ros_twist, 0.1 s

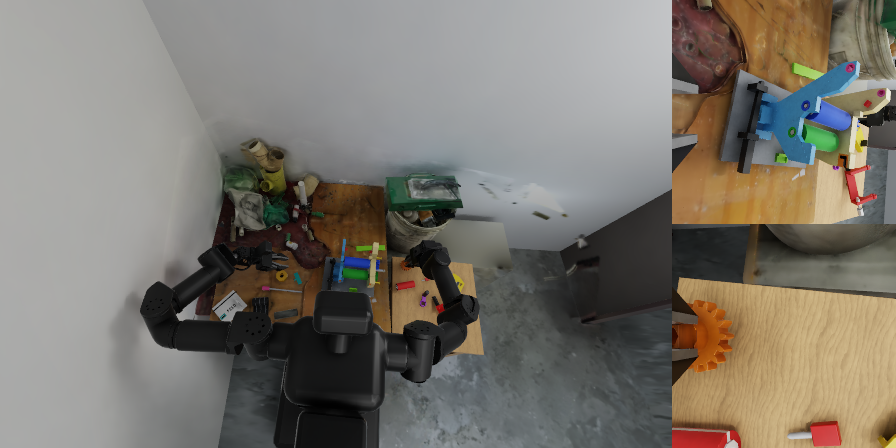R 467 -329 28, -2 25 -97, -98 -17 -2, 18. L 339 251 221, 15 -76 -63, -98 -20 0, 30. Camera -85 14 1424, 47 2 -88, 9 -100 2

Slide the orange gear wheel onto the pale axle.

right_twist: {linear: {x: -0.036, y: 0.028, z: 0.008}, angular: {x: 0.09, y: -0.47, z: 0.54}}
right_gripper: {position: 0.000}
left_twist: {linear: {x: 0.000, y: 0.000, z: 0.000}, angular: {x: 0.00, y: 0.00, z: 0.00}}
left_gripper: {position: 0.030}
